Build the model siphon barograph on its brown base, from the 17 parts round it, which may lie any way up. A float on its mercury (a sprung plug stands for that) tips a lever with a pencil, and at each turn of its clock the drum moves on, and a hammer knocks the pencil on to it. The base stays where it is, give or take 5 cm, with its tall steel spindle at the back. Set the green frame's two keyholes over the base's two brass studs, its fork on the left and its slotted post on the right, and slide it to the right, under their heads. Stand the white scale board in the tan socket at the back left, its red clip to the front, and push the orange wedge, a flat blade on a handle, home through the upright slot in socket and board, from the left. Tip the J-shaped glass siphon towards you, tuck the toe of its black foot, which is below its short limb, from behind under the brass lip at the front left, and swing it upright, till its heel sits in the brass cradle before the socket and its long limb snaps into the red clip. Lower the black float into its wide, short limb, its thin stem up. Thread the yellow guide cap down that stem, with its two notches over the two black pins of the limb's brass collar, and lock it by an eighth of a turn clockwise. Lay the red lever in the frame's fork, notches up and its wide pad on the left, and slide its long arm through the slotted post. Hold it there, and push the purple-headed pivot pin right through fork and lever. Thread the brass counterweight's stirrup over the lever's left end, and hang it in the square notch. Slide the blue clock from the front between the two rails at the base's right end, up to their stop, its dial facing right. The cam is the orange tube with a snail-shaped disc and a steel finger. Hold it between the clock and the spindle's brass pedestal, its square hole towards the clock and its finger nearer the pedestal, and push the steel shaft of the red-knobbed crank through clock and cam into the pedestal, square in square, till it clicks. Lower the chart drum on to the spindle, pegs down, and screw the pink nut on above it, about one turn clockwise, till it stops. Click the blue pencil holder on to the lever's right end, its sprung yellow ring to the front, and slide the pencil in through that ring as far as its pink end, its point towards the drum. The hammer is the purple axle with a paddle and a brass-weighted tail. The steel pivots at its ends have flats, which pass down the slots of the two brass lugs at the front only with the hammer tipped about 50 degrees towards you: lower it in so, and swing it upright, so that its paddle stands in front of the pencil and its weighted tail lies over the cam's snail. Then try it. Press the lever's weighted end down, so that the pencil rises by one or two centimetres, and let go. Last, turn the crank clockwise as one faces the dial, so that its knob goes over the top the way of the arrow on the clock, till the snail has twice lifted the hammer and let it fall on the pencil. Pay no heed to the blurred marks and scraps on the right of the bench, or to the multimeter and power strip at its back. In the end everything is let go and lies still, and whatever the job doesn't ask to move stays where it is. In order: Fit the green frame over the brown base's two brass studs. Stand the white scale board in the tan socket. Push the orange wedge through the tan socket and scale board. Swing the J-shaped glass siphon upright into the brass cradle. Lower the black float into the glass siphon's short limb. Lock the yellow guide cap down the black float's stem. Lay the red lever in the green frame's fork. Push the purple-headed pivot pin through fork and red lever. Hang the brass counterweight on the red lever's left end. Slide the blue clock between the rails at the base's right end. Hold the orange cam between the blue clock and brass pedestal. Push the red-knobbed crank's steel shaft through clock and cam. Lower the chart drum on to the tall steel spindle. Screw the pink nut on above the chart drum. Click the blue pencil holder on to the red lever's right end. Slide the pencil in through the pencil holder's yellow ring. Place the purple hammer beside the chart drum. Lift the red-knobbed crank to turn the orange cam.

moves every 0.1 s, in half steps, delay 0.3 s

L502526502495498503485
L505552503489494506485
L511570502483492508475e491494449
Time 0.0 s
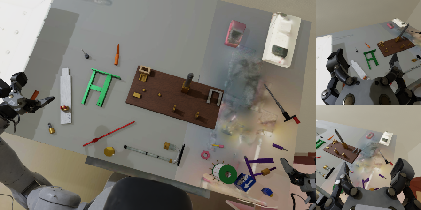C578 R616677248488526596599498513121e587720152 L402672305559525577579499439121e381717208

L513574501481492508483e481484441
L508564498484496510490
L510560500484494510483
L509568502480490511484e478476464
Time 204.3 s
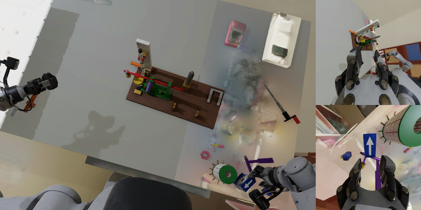C578 R601734219479597484435498576050e604628164 L409681311584525548543415469031e358680204

hold
hold
hold
R494522493500498498500
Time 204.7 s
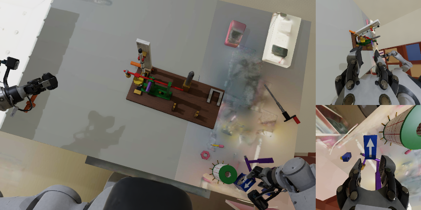C578 R600735218480597484434499575050e604628164 L409682311584525548543415469031e358680203

R487540488
R482542485
R488528490
R490524494
R493524495
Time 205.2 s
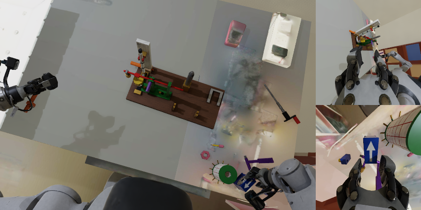C578 R599740217481597484434499575050e606630164 L409682311584525548543415469031e358680203

R492522493e503504512
R495516495e501500512
R499512494
R497510497
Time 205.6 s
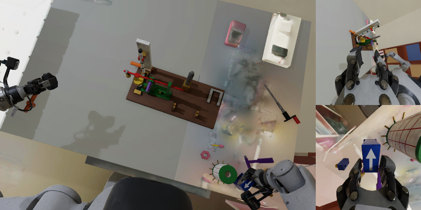C578 R598745216481597484434499575050e607633165 L409682311584525548543415469031e358680203

R498510498
R496512499
R498512498
R498506498
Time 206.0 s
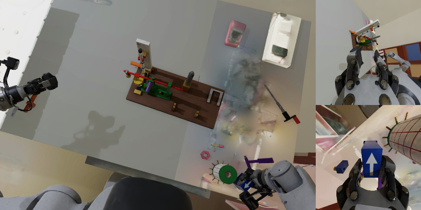C578 R597747215481597484434499575050e608633166 L409682311584525548543415469031e358680203

R500502500500500500460
R500500500500500500460
R500500500500500500461
R500500500500500500466
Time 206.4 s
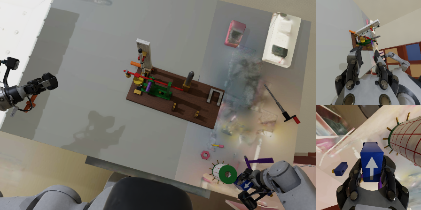C578 R597749215481597484434499575045e608634167 L409682311584525548543415469031e358680203

R500500500500500500466
R500500500500500500466
hold
hold
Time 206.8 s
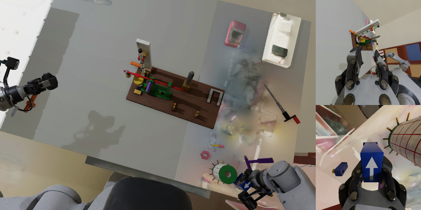C578 R597749215481597484434499575035e608634166 L409682311584525548543415469031e358680203

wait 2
R500474500
R500448502500502500490
R508440519502518500490
R517446533503532497490
R524462544505536497490
R524472552506536499490e492486512
R512480555506536501490e493484522
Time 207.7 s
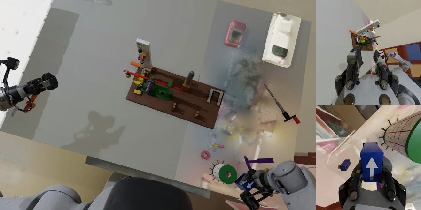C578 R597741216479597485441499580035e606630165 L409682311584525548543415469031e358680203

R507484550503536497490
R496488548502536500490
R488490550504536501490e499498516
R484494549504536501490e491484526
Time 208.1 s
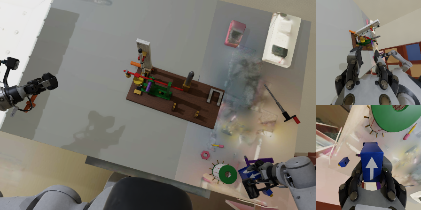C578 R600736226476597494465497594035e605629166 L409682311584525548543415469031e358680203

R487494542502534498490
R484494538500534498490
R480494539500534498490e471458547
R480494539502534498490e457444558
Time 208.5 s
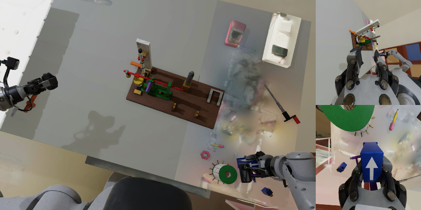C578 R598735236476597503492495600035e605628169 L409682311584525548543415469031e358680203

R487496534499534494490
R484496532497534497490
R481496535499534496490
R479496535499534496490
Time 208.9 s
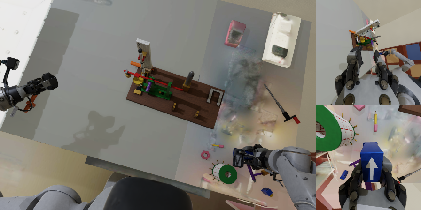C578 R594734244478597510519494598035e600622177 L409682311584525548543415469031e358680203

R479498533499534496490
R479498535499534496490
R479498533499534496490
R479496535499534496490
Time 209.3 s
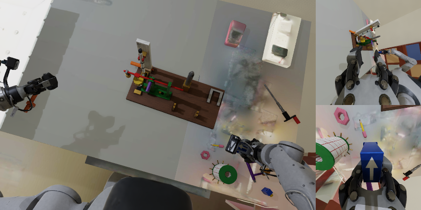C578 R590734251482597515545494589035e594616185 L409682311584525548543415469032e358680203

R479496535500534498490
R477496538502534498490
R477498538502534498490
R475498536500532498490e489502525
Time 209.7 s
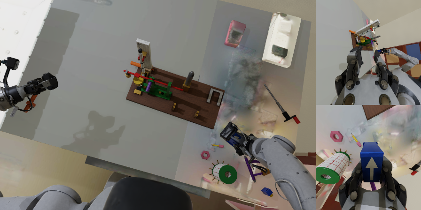C578 R586733258488598519568494573035e588613193 L409682311584525548543415469032e358680203

R477496538502532498490e493504522
R474494542504534501490
R474496540502536502490
R474496542502534500490
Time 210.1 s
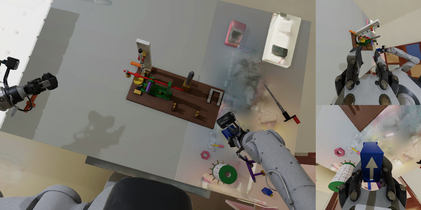C578 R581733265495598521585493553035e584613199 L409682311584525548543415469032e358680203

R474496542504534499490
R472496543504534501490
R472496543503534503490
R471496545503534503490e498518527
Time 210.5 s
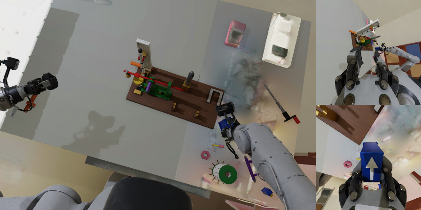C578 R577733273500597523596493527035e582614204 L409682311584525548543415469032e358680203

R469496548505534503490e500520529
R463498547505534505490
R464500549505534505490
R465506545503532505490
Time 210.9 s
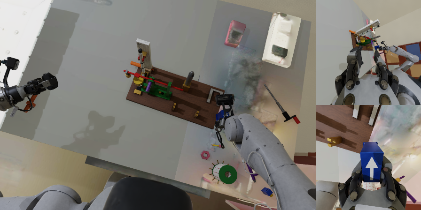C578 R572733280505597524600495501035e580616210 L409682311584525548543415469032e358680203

R469512537503526505490
R476512530503520503490
R486516519502510502490
R494518511
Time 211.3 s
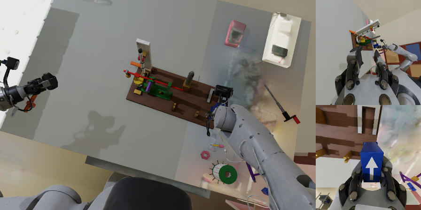C578 R565734288507597524597499475035e578620216 L409682311584525548543415469032e358680203

R499516506502502500490
R499512506
R499508506
R497508507
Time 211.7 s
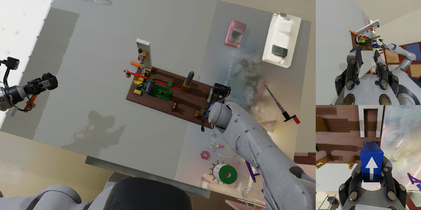C578 R563738290507597524595500469035e578624220 L409682311584525548543415469032e358680203

R497506507502502500490
R497506507
R499506506
R499502506
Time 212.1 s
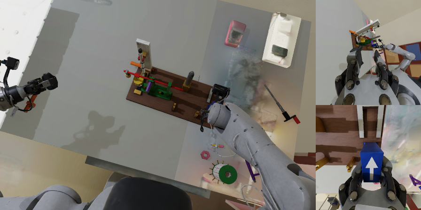C578 R563741291508597524595500468035e578625221 L409682311584525548543415469032e358680203

R499496506
R500494508
R500494508
R499496506
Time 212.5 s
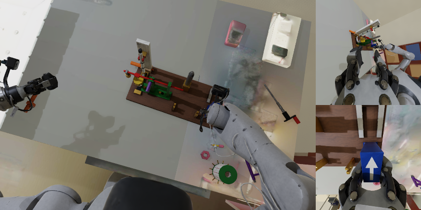C578 R563743290508597524595500467035e578626222 L409682311584525548543415469032e358680203

R499496506
R499496506
R499496506
R499496506
R499494506
R499496504
R498496502
R498496502
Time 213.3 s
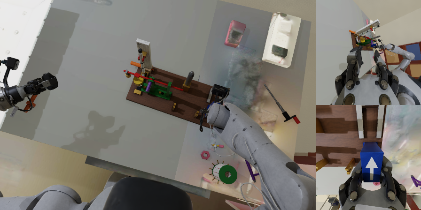C578 R563742291508597524594500467035e578626222 L409682311584525548543415469032e358680203

R498496502
R498498502
R498498502
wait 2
R501496504
R501496506504502499490
R501502506
R501510504
R502514502
R503514503
R502508502
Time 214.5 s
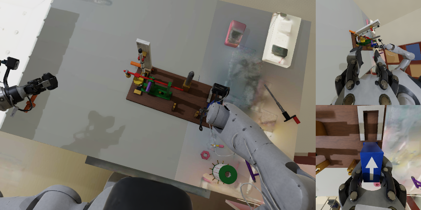C578 R563742292509596526594501467035e578626222 L409682311584525548543415469032e358680203

R502504500
R503502505
R504502509
R504502507
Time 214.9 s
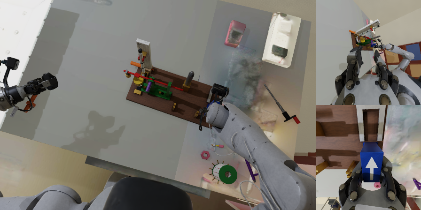C578 R563744293508596526594501466035e578628223 L409682311584525548543415469032e358680203

R505502505
R505502505
R506502507
R506502507
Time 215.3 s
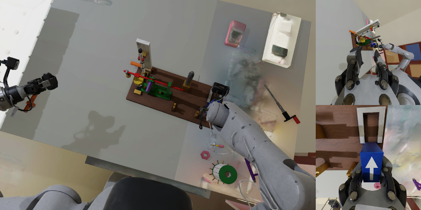C578 R563744294508596526594501466035e577628224 L409682311584525548543415469032e358680203

R506502507
R505502503
R502502502
hold
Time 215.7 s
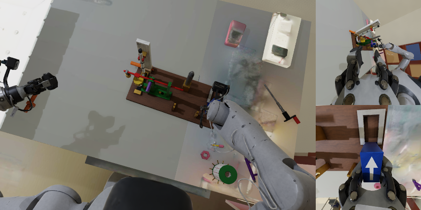C578 R564744295508596526594501466035e577629224 L409682311584525548543415469032e358680203

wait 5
R504500507
R505498511
R502498508
R499500504
R501500506
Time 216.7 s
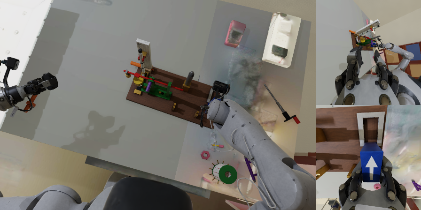C578 R565744296509596526594501466035e577629225 L409682311584525548543415469032e358680203

R501498506
R501498506
R502500508
R502500508
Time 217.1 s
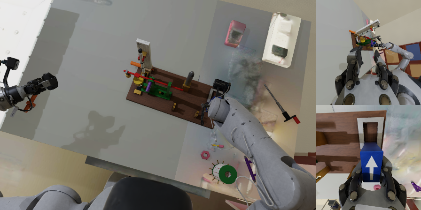C578 R565744298509596526594501466035e576630225 L409682311584525548543415469032e358680203

hold
hold
hold
hold
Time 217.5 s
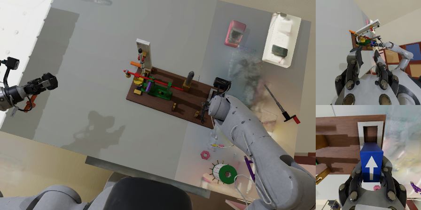C578 R566744300509596526594501466035e576630226 L409682311584525548543415469032e358680203

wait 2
R501498504
R502498510
R502500510
R502500510
R503500512
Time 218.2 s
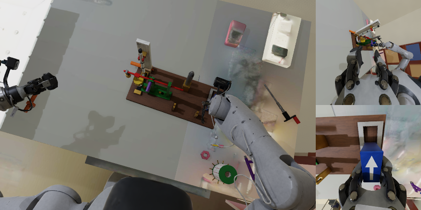C578 R566744300508596526594501466035e576631226 L409682311584525548543415469032e358680203

R503500512
R502500510
R503500512
R503500512
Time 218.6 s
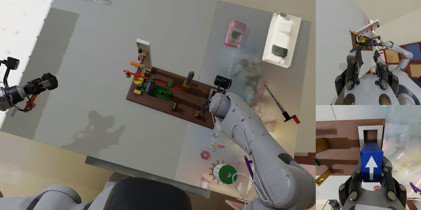C578 R567744302509596526594501466035e575631227 L409682311584525548543415469032e358680203

R501500506
hold
hold
hold
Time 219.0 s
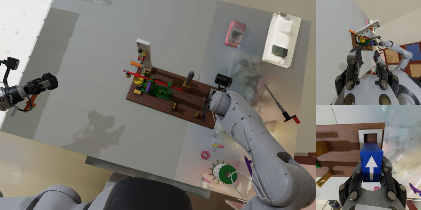C578 R567744303509596526594501466035e575632228 L409682311584525548543415469032e358680203

R502500508
R503498514
R506498517
R506500517
R506498517
R503498516
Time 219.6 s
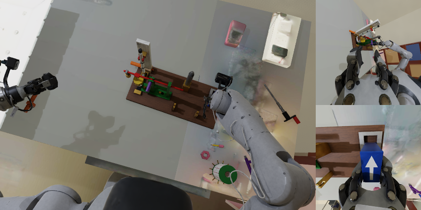C578 R568744305508596525594501466035e575633228 L409682311584525548543415469032e358680203

R503498512
R503498514
R503498512
R502498510
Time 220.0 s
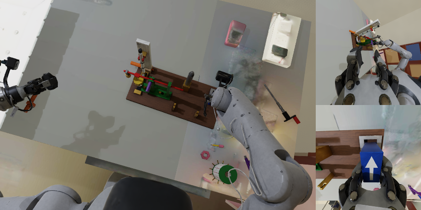C578 R568744307508596526594501466035e574634229 L409682311584525548543415469032e358680203

R502498510
R502498510
R502498508
R501498506
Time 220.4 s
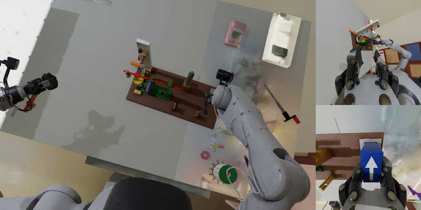C578 R569744309509596526594501466035e574635230 L409682311584525548543415469032e358680203

R501498506
R501498506
R501498506
R501498506
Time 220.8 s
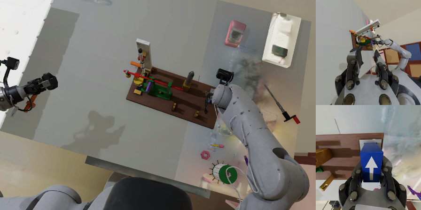C578 R569744309508596525594501466035e573635231 L409682311584525548543415469032e358680203

R501498506
R501498506
R501498506
R501498506
R501498506
R501498506
R501498506
R501498506502498498514
R501498506502498498510
R501498506500500500508
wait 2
R499504496
R499504496
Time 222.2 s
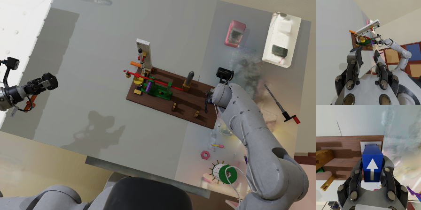C578 R569743310509596526594500467043e573635231 L409682311584525548543415469032e358680203

R500502498
hold
R499502496
R499504496
R500502498
R502502498
R502502498
R499502496
R499502496
R502502498
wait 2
R498474490 L488512503493486497515
R496448482 L475526506489472496515
R510432481508498508500 L474528502491470496513
R524432480512498516500 L478522501491474496506
